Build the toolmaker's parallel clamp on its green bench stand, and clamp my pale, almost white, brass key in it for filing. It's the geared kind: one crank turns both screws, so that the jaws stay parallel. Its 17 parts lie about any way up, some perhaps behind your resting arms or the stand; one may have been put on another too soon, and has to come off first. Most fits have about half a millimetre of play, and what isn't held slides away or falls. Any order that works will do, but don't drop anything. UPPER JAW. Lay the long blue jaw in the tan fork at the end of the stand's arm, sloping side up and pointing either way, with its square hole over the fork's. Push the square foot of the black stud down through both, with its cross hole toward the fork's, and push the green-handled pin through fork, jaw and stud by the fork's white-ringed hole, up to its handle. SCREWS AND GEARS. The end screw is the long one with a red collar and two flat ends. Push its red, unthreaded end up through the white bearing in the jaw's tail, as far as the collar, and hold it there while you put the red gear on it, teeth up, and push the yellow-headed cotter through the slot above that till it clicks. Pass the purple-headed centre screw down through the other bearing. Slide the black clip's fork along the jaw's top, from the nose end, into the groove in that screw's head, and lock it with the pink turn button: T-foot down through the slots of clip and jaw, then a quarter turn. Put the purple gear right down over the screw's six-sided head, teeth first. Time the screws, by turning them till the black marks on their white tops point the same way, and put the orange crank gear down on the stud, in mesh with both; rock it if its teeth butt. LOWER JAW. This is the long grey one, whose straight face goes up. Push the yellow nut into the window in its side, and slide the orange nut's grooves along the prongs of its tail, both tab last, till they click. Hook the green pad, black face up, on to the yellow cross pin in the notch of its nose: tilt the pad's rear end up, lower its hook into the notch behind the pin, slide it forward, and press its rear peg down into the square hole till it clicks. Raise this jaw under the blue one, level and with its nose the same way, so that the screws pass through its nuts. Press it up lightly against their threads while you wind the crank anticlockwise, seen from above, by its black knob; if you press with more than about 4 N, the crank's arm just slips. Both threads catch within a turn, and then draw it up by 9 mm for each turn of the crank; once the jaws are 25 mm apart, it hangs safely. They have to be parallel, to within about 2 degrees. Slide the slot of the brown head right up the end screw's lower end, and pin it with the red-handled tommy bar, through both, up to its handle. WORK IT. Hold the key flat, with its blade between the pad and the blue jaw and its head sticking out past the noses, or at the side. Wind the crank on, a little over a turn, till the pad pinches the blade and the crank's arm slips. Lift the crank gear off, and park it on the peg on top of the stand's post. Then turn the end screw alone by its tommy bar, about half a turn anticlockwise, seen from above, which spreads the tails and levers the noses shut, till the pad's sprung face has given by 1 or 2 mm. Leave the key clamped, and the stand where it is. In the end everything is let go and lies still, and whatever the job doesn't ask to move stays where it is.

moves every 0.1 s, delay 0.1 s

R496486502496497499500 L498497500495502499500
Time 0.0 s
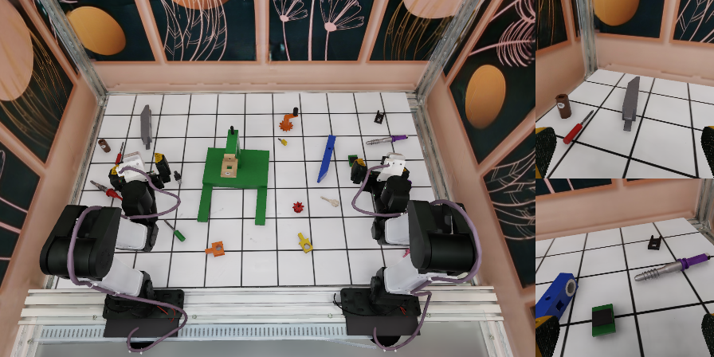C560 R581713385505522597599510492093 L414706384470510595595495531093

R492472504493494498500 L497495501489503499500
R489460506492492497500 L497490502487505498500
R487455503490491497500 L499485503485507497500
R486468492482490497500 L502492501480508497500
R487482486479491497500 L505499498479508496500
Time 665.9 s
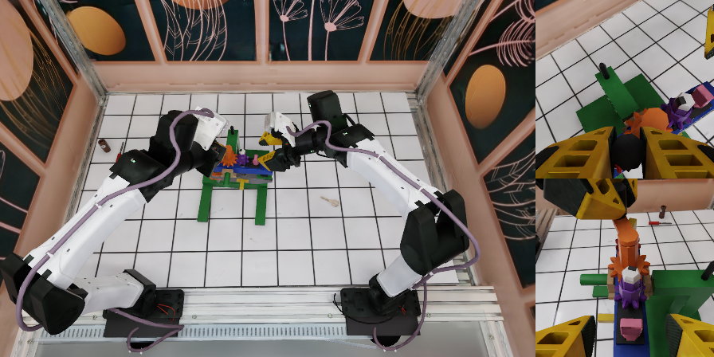C560 R500676368408540505505499600047 L476673372539562568583508445016

L506503493494509495490
L502502495495508496490
L498502497495507497490
L500502494495507498490
L502502493496505499490
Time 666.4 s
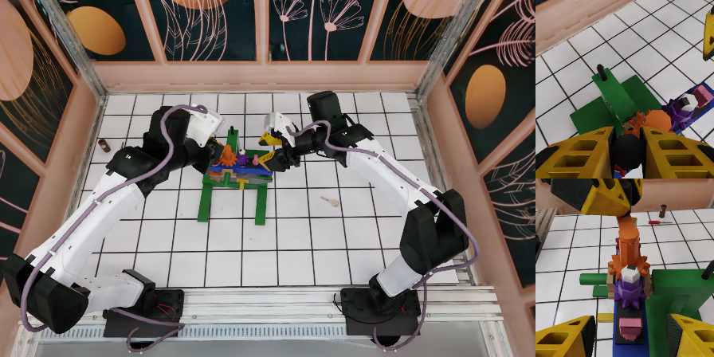C560 R500676368408540505505500600047 L475673373545562564580503440016

L503501491497504500490
L505501488497504500490
L507501486496504500490
L506501486496503500490
L507502484496503500490
L509501482496503500490
L508502482496503500490
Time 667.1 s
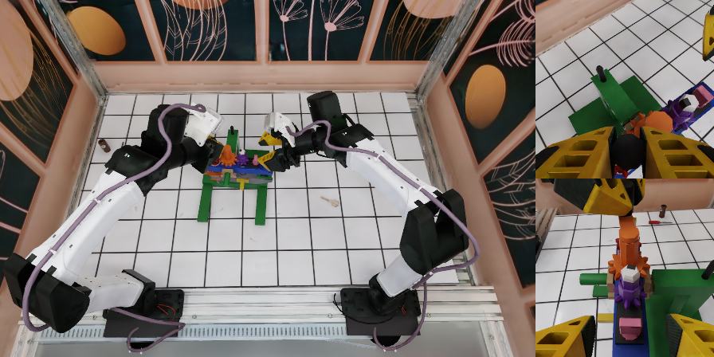C560 R500676368408540505505500600047 L475673374546562564579503439016

L510502481496503499490
L512502479495503499490
L512502479495503499490
L511503480495504498490
L511503480494504497490
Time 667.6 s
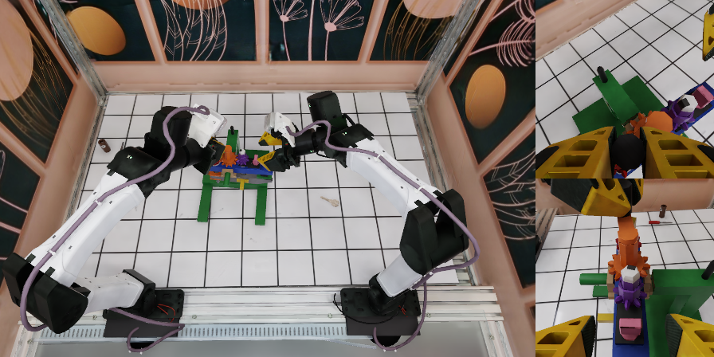C560 R500676368408540505505500600047 L476673373544562565580506440016

L511503480494505497490
L511503481494505497490
L511503480494505497490
L511503480494505497490
L511503480494505497490
L511503481494505497490
L507502480494504497490
L504501480494504497490
L504501479494504497490
L503501477494504497490
L502501476494504497490
L503501474494504497490
L505500474495504497490
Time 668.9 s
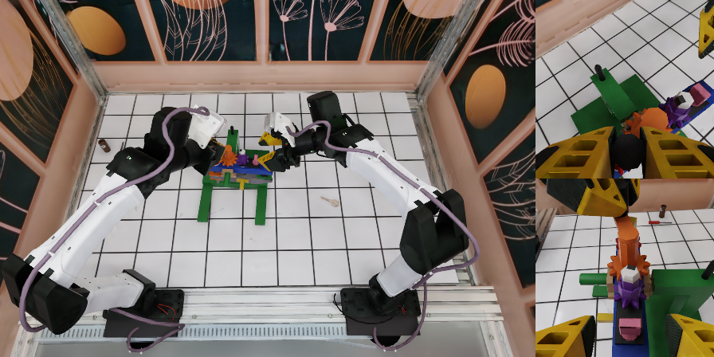C560 R500676368408540505505500600047 L476673372545562564580506440016

L506500473495503497490
L505500475495503497490
L504500478495502497490
L502500482495501497490
L501500482496501497490
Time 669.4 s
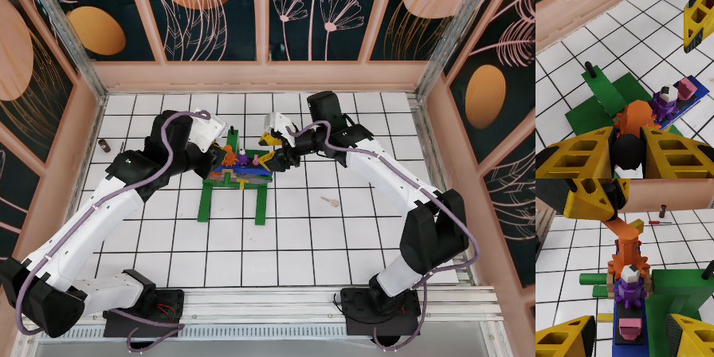C560 R500676368408540505505500600047 L477673370546563563578505438016

L501500482496501498490
L502500482496501498490
L501500485496501498490
L498500489497500499490
L497500491
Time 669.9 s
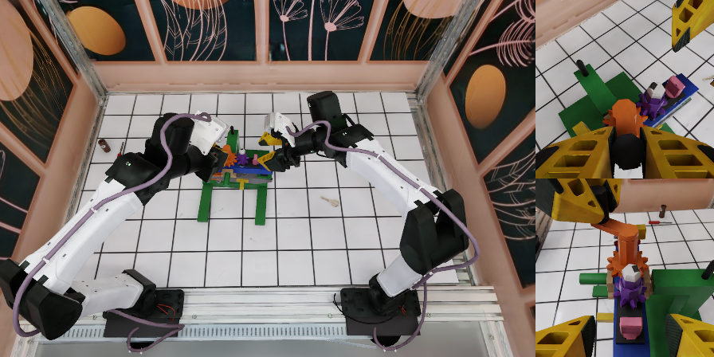C560 R500676368408540505505500600047 L478673368548562562578502437016

L497500491
L497500491
L497500491
L497500491
L497500491
L501501492
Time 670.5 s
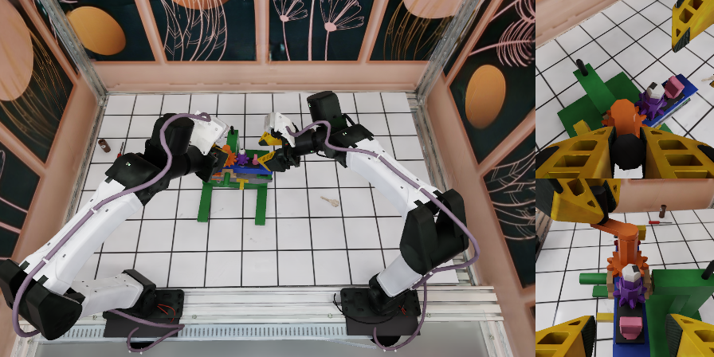C560 R500676368408540505505500600047 L478673368548562562578502438016

L506501492
L509501492
L510501493
L509501494
L510501496497501500490
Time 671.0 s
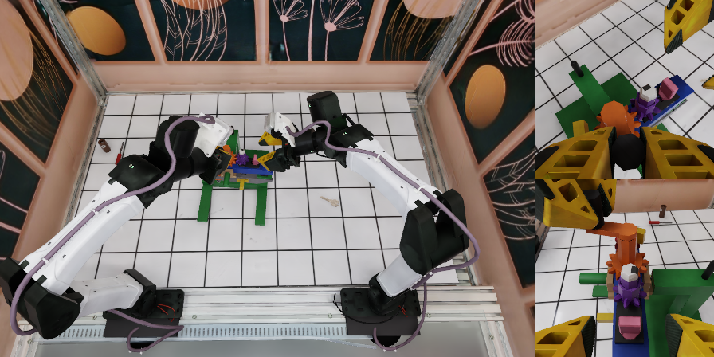C560 R500676368408540505505500600047 L480673367547562563579503438016

L512501497497502499490
L513501498497502499490
L510501500497502500490
L508501502497501500490
L507501501497502500490
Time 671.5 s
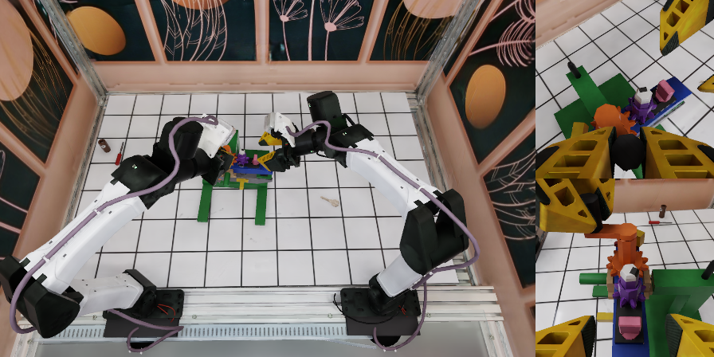C560 R500676368408540505505500600047 L481673366547562563579503439016

L506500501497502500490
L506500501497502500490
L506500501497502500490
L506500501497502500490
L506500501498502500490
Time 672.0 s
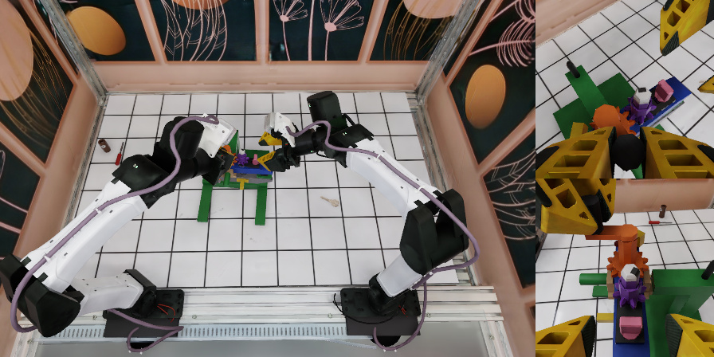C560 R500676368408540505505500600047 L482674366547563562579502439016

L505500500
L504500500
L503500500
L502500500
hold
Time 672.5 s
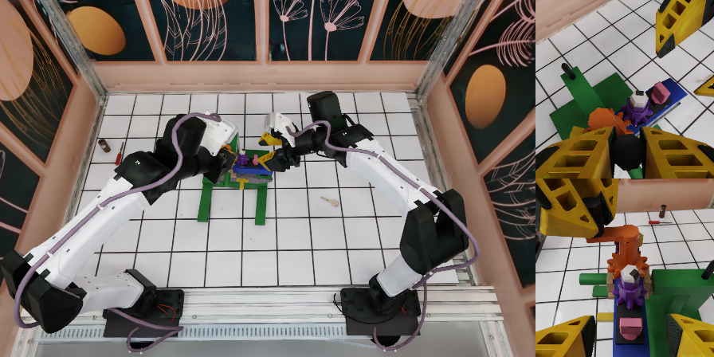C560 R500676368408540505505500600047 L483673367547564561578501438016

hold
hold
R495503500499500500487
R489506501499501501487
R485509501499501501493
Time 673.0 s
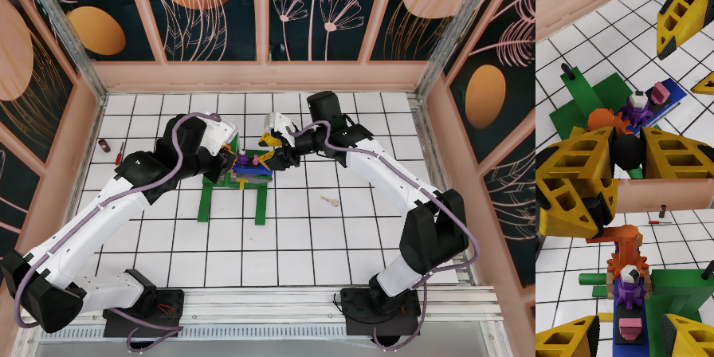C560 R499677368408540505505500600038 L483673367547564561578501438016

R481510501498501502500
R481506502
R483504504
R485502504
R487502504501503500500
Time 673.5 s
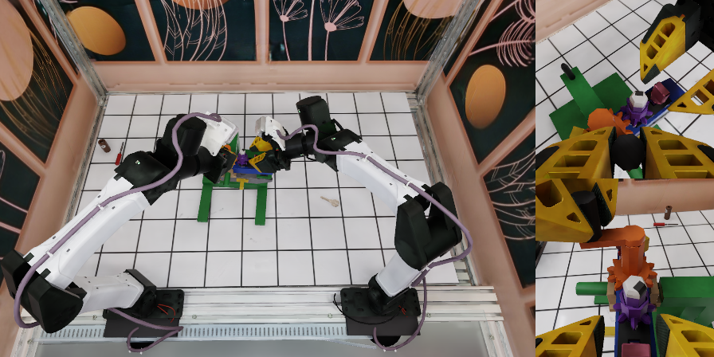C560 R494680368407538503504502600035 L483673367547564561578501438016

R490502503501503500500
R491503503
R490503503
R490504503
R490503503
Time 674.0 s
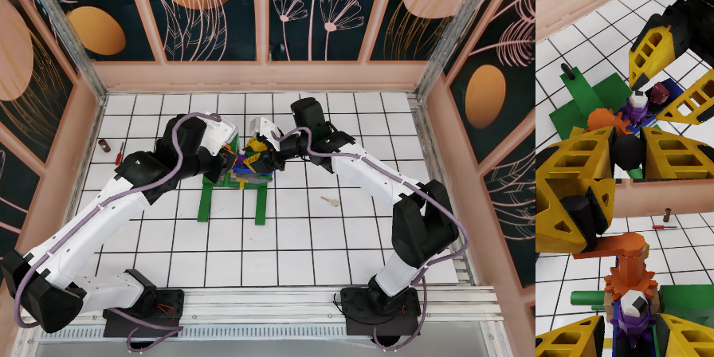C560 R490681368407537503504502600035 L483673367547564561578501438016

R491502503
R493501503
R495499503
R496499503
R496499502
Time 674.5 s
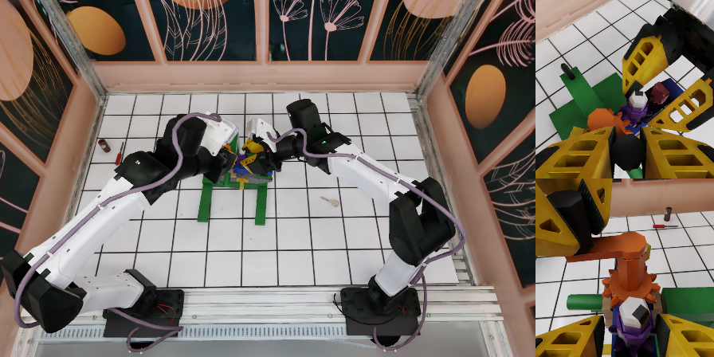C560 R489683368407537503505502600035 L483673367547564561578501438016

R496498502
R497499502
R498499502
R499498502
R500498501
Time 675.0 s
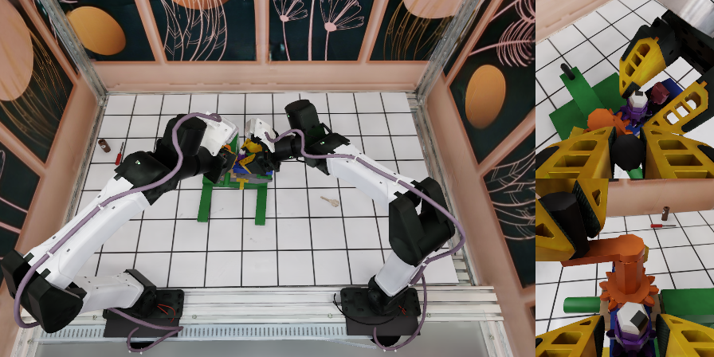C560 R488683369408538505506502600035 L483673367548564561578501438016

R500497500
R499497500
R500498500
R500497500
R500497500
R500498500
R500498500
R500498500
R500498500
R500498500
R500498500
R500498500
R500498500
R500498500
R500498500
R500498500
R500498500500500500465
R500498500500500500465
R500500498499499499481
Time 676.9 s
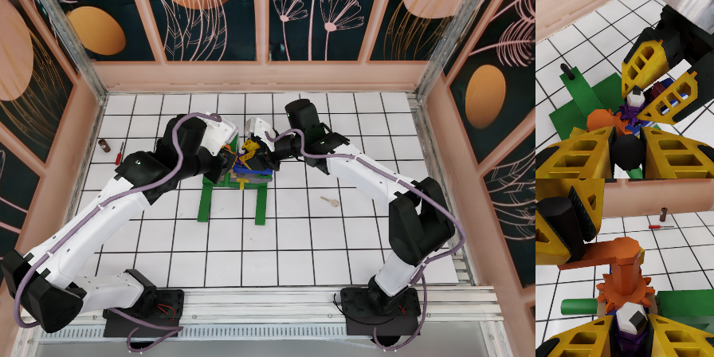C560 R488682369408538506507501600020 L483674367548564561578501438016

R500500499499499499481
R500500499499500499481
hold
R500502499
R500502499
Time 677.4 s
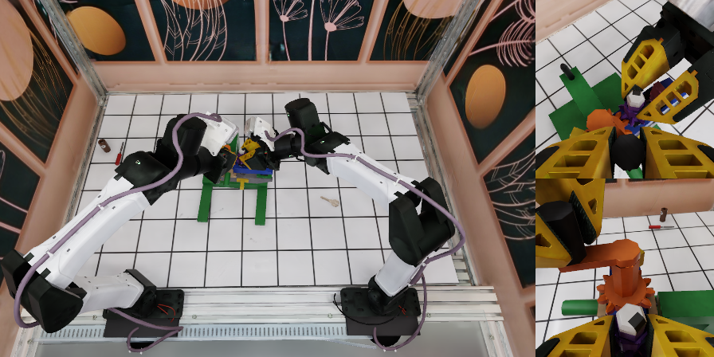C560 R488682369408538506507501600020 L483674367548564561578501438016

R500502499
R500502499
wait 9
R500499499
R500497499
R500495499
R500493499
R500491499
R500490499
R500488500
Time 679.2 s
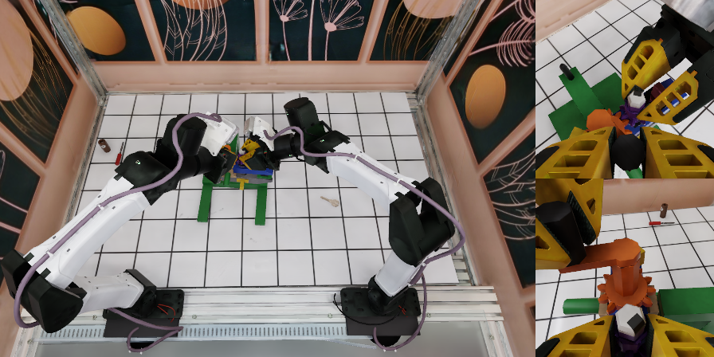C560 R488682369409540506508503600020 L483674366548564561578501437016

R500486500502498503490
R500486499502498503490
R500486499502498503490
R500486499502498503490
R500486499502498503490
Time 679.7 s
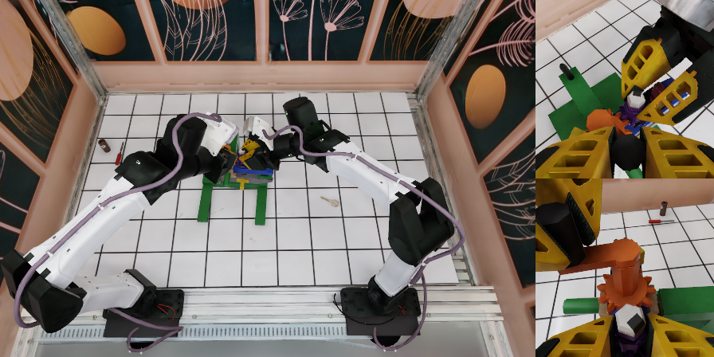C560 R488682369409541506508503600020 L483674366548564561578501437016

R500486499502498504490
R500486499502498504490
R500486499502498504490
R500487499502498504490
R499488502503499503490
R499489505504500503490
R499489504504498503490
R499489502503496503490
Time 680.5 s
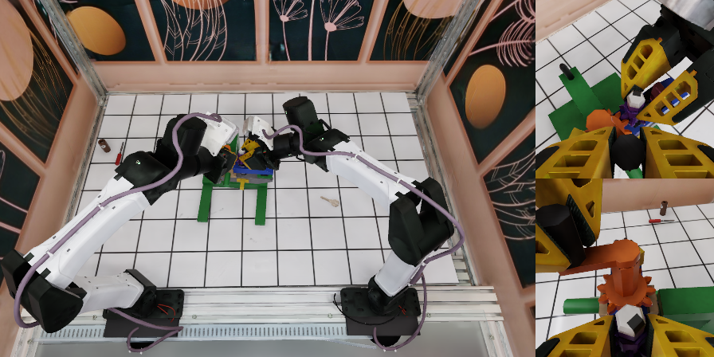C560 R488682369409541506508503600020 L483674366548564561578501437016

R500491502502496503490
R501495502501495502490
R503505506501501500490
R502508511503506498490
R501510511503510498490
